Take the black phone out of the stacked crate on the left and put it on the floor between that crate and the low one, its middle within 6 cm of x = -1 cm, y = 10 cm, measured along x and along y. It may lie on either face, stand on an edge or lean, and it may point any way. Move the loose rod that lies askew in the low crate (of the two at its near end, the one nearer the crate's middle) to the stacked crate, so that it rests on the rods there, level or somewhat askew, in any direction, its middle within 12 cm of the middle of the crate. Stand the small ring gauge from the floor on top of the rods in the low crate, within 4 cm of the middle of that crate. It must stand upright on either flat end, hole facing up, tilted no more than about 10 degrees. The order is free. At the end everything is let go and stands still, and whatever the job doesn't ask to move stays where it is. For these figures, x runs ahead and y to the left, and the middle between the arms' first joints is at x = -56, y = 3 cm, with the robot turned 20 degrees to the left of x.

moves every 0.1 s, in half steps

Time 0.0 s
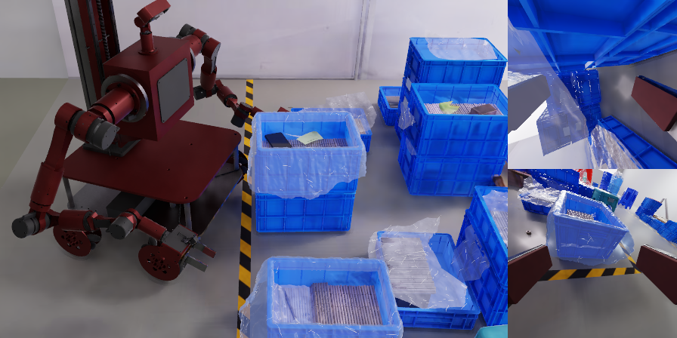C534 R468799557588537470480471407092e325780585 L555798750587538468465593514092e450778840

L510478505488498505500
L515466513477496511500
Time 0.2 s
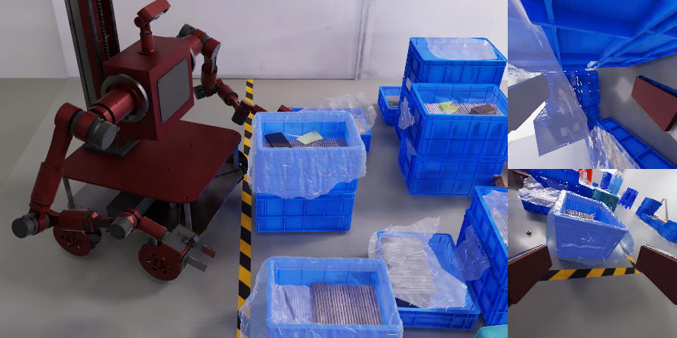C534 R468799557588537470480471407092e325780585 L557795751586538466462592508092e451777842

L529440522465494516500
L539422526455490522500
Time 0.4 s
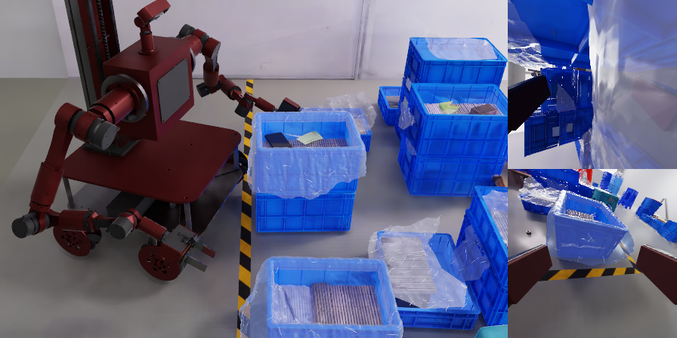C534 R468799557588537470480471407092e325780585 L560787753584538463456589492092e456773846

L545408528449490525500
L546402530445490527500
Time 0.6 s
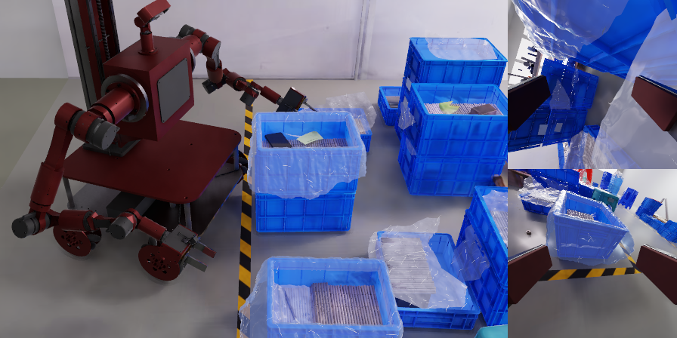C534 R468799557588537470480471407092e325780585 L565775756582538457448580472092e462767850

L545398528445490527500
L545396524444490529500
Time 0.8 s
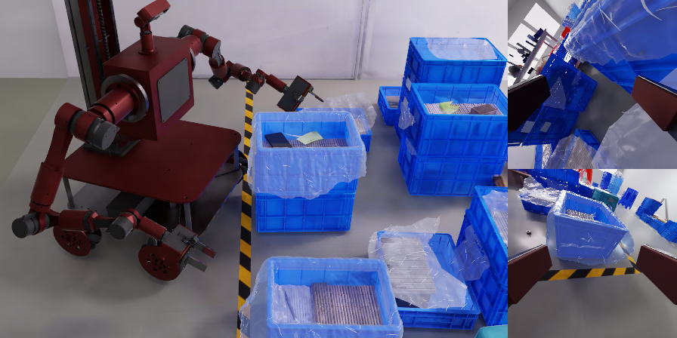C534 R468799557588537470480471407092e325780585 L570763758580537452441566453092e468759855

L536400510448492537500
L524402499450494541500
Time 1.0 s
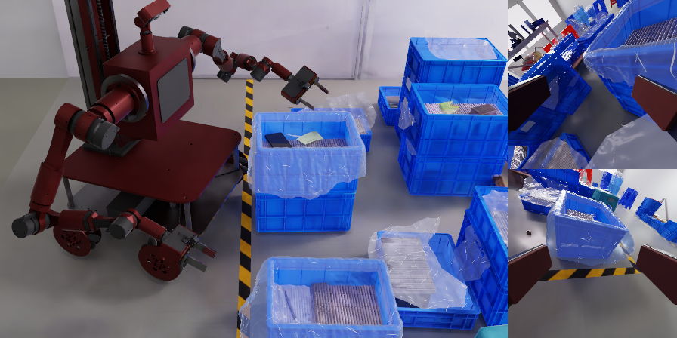C534 R468799557588537470480471407092e325780585 L573752758575538446434545440092e475749859

L503416476462498546500
L484430455473504551500
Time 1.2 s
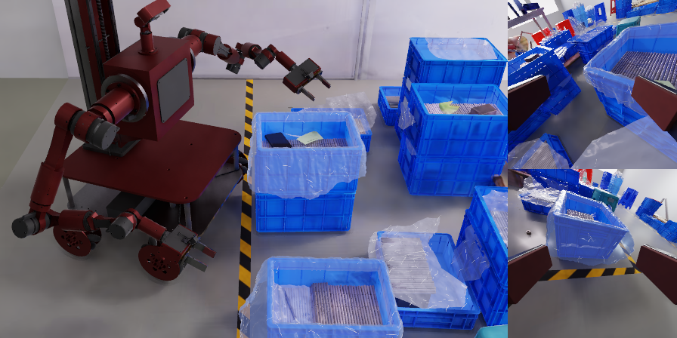C534 R468799557588537470480471407092e325780585 L573742754567543440427523436092e484737862

L463454438489510550500
L448474425500514546500
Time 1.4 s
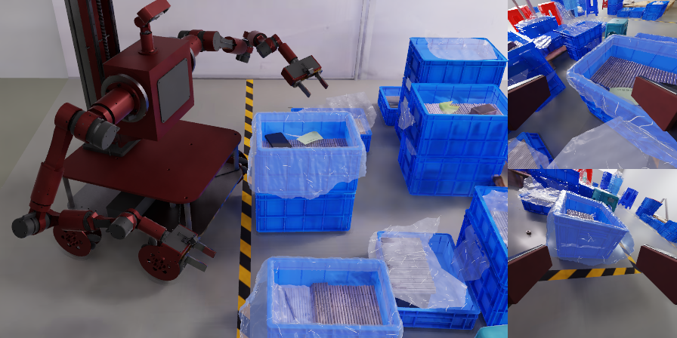C534 R468799557588537470480471407092e325780585 L567738746555553435421507439092e495724862

L442484419506518544500
L438490413508522542500e598456433
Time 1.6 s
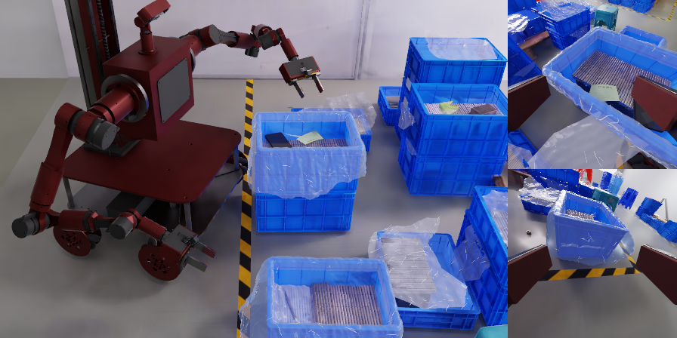C534 R468799557588537470480471407092e325780585 L560738738540563434417494445092e505716856

L433504408514524537500
L427522410522526533500
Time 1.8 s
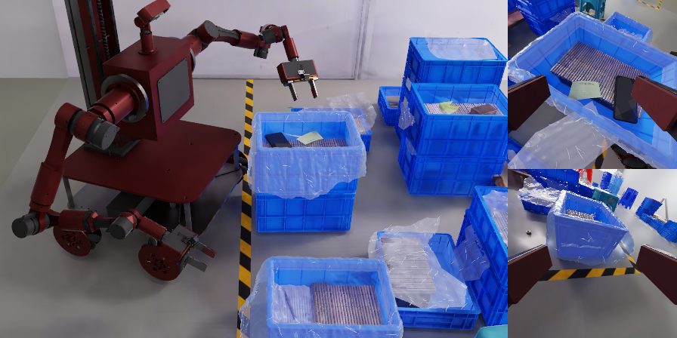C534 R468799557588537470480471407092e325780585 L552739729524572436414486452092e515715846

L428550416531530522500
L434572424536532510500
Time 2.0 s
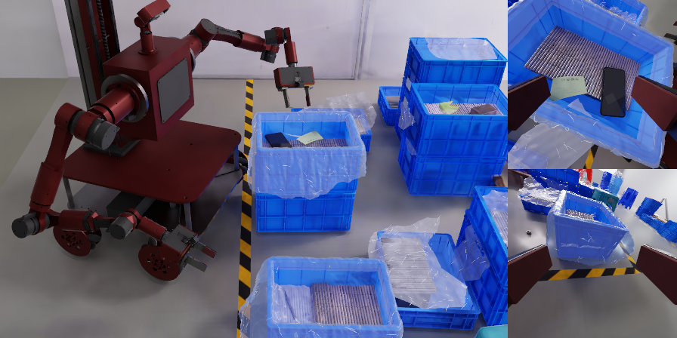C534 R468799557588537470480471407092e325780585 L547743722515579441411485458092e522715837

L443576439534528504500
L451574449532526500500e540552376
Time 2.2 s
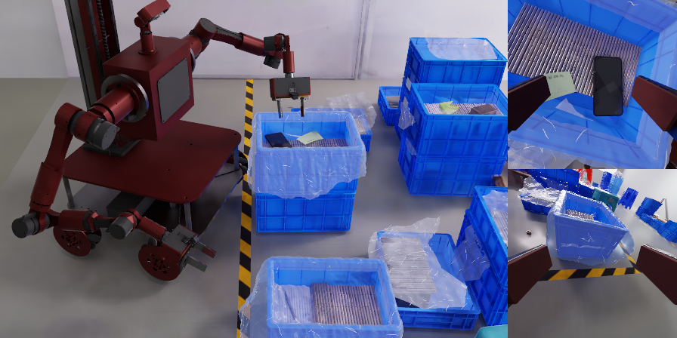C534 R468799557588537470480471407092e325780585 L539753715507588453406490468092e530719822

L464554464524518499500e523562395
L473538475516512501500
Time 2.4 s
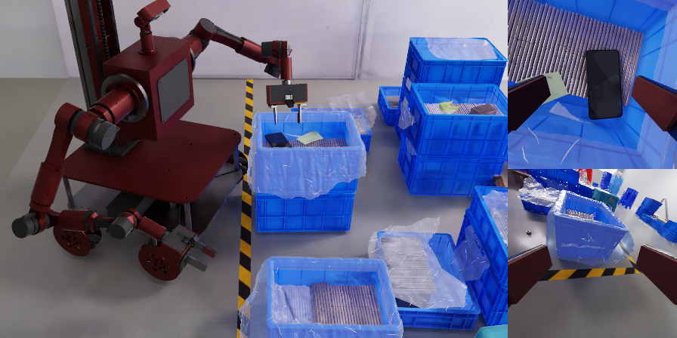C534 R468799557588537470480471407092e325780585 L535758711504591460404492473092e532724812

L487522485508506500500
L496508494e499518484
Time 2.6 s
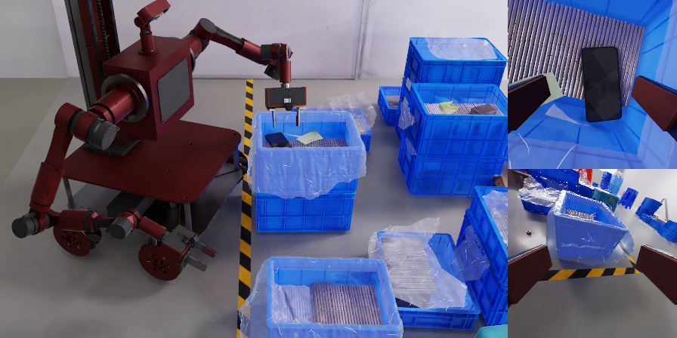C534 R468799557588537470480471407092e325780585 L534760710503592461404493475092e533725809

L500506500e496518492
L498506500
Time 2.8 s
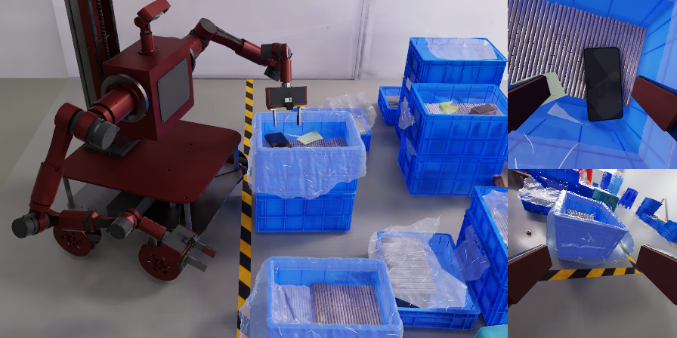C534 R468799557588537470480471407092e325780585 L535759710504592461404493474092e532726809

L498506498
L500506498
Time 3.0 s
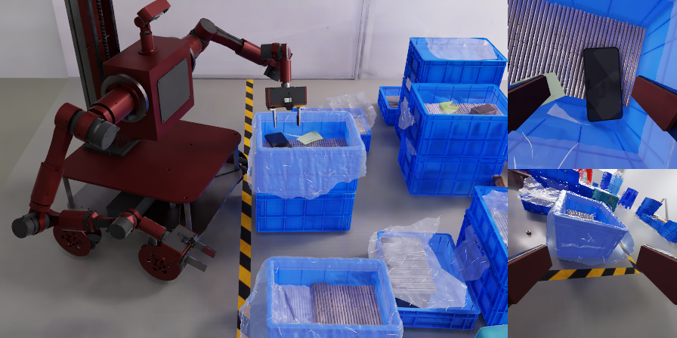C534 R468799557588537470480471407092e325780585 L535759710504592461404493474092e532726809

hold
hold
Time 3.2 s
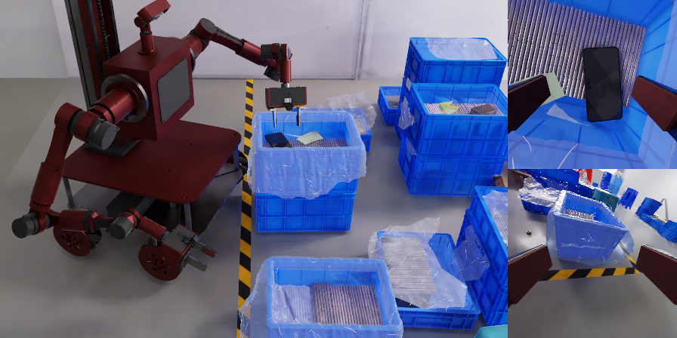C534 R468799557588537470480471407092e325780585 L535760710504592462404493474092e532727808

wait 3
L510522501500496498500
L520544501502492494500
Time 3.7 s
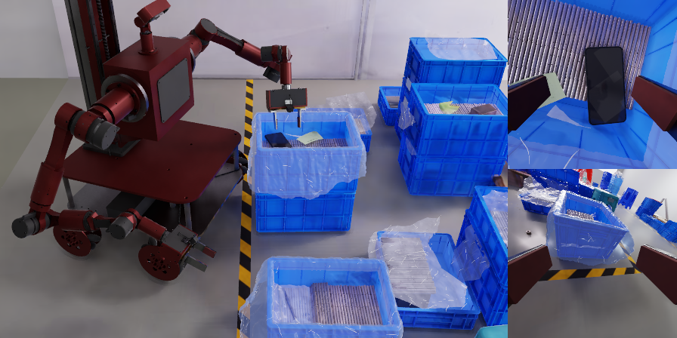C534 R468799557588537470480471407092e325780585 L536763710506592462404495473092e531729808

L522558503504490492500e477570485
L524564501502488492500e469586480
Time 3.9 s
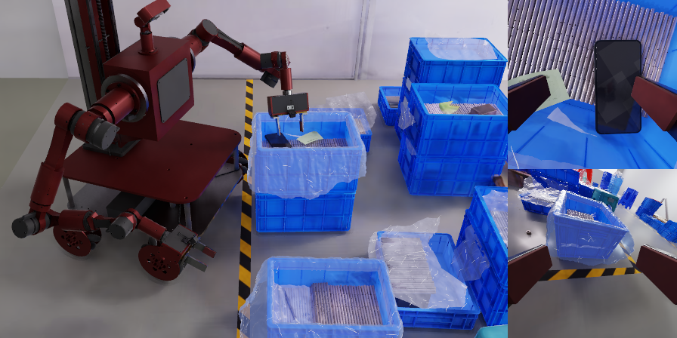C534 R468799557588537470480471407092e325780585 L539769710511593464405498468092e529736807

L512552499500494496500
L502536500
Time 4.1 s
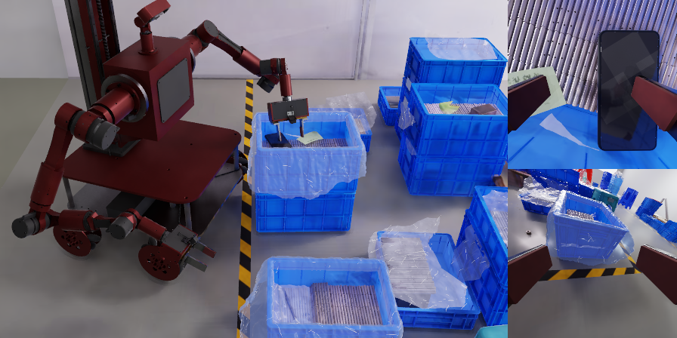C534 R468799557588537470480471407092e325780585 L540774710512592464406499467092e527741806

L500518500e486528491
L500504500e491520489
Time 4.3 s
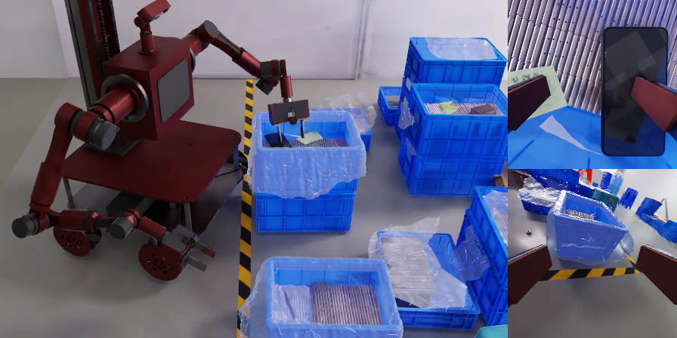C534 R468799557588537470480471407092e325780585 L541775711513593464406500467092e526743806

hold
hold
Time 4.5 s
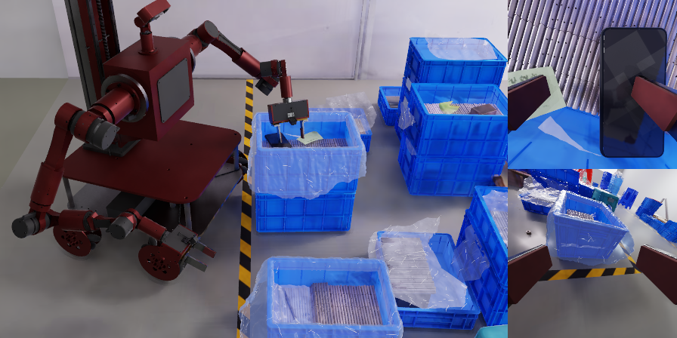C534 R468799557588537470480471407092e325780585 L540776710512592464406500467092e525744806

hold
L500502500
L500504500
Le491522486
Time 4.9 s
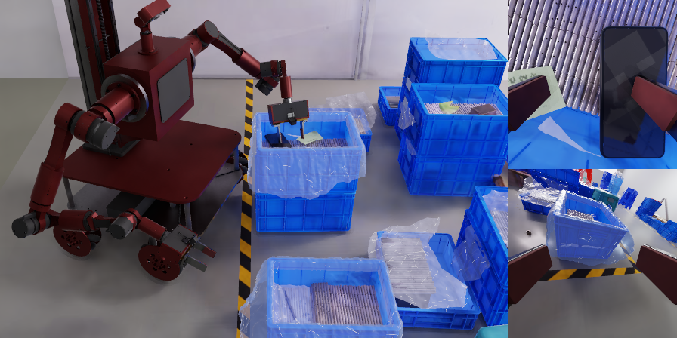C534 R468799557588537470480471407092e325780585 L540776710512592464406500467092e525744806

L500504500e489526483
L498506498
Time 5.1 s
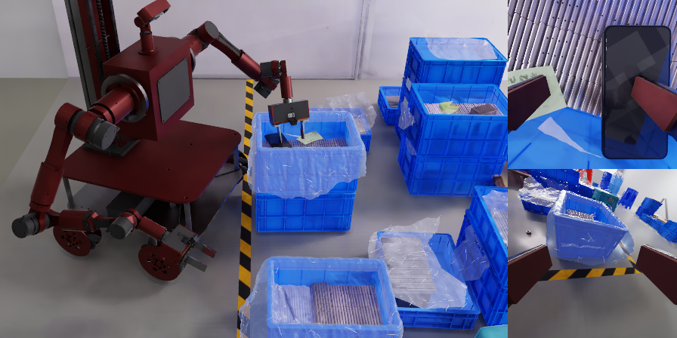C534 R468799557588537470480471407092e325780585 L541776710513592464406500467092e524747804

L500500500
L500500500
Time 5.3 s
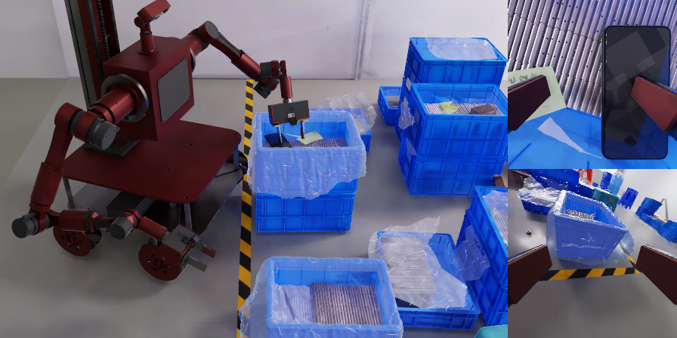C534 R468799557588537470480471407092e325780585 L541776710513592464406500467092e524748804

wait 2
L500502500
L500504500
L500504500500498500460
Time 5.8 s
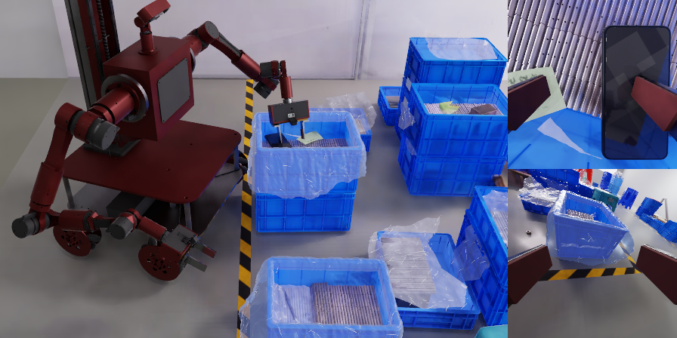C534 R468799557588537470480471407092e325780585 L540776710513592463406499466080e524748804

L500502500500500500460e496510494
L500502502502500500467
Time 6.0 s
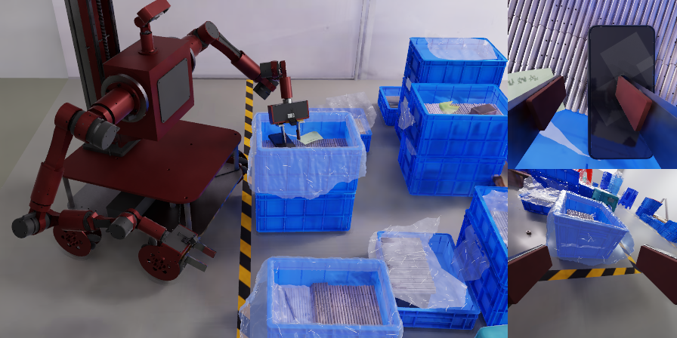C534 R468799557588537470480471407092e325780585 L540776710513592463406499466049e523749803

L500502502502500500478
L500500500500500498493
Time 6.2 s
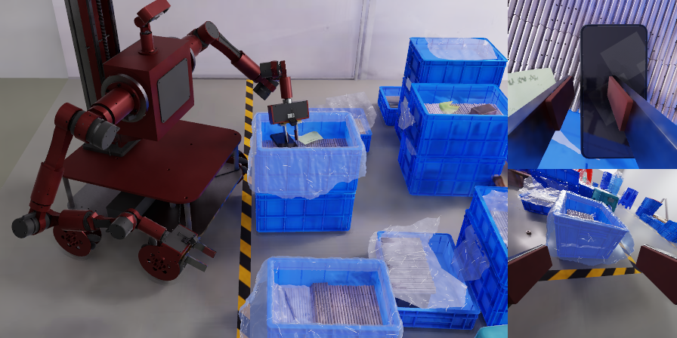C534 R468799557588537470480471407092e325780585 L540776710513592463406500466037e523749803

hold
hold
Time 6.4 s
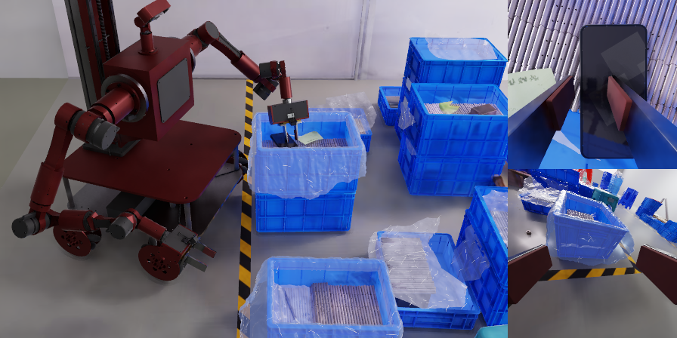C534 R468799557588537470480471407092e325780585 L540776710513592463406500466036e523749803

hold
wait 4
L498488502500500502504
